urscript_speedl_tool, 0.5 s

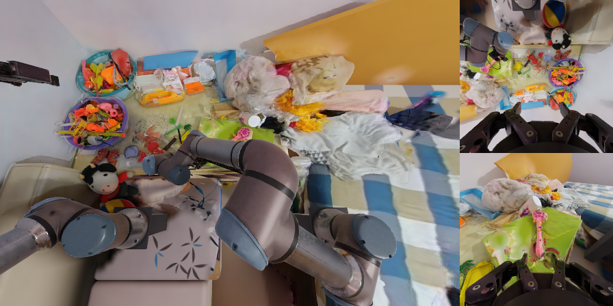R -134 843 282, 58 71 39, 56 0 -83, 58. L -482 337 306, -2 88 48, -100 -3 0, 88. Camera 1429, 0 95 32, 100 0 0

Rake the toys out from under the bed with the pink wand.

speedl(in_tool([0.009, 0.016, 0.112, 0.04, 0.00, -0.04]), a=5) # right
rq_move(87) # right
speedl(in_tool([0.000, 0.000, 0.000, 0.00, 0.00, 0.00]), a=5) # left
rq_move(0) # left
